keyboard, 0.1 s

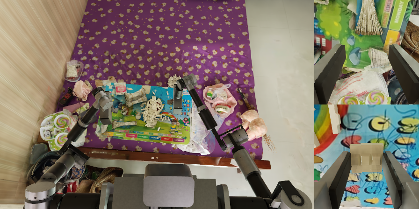R 127 1254 540, 1 100 -1, 4 1 100, 26. L -248 1152 442, 1 100 0, 7 0 -100, 36. Camera 1293, 1 91 41, 100 -1 0

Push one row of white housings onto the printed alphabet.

R> w1 x4 L> x1
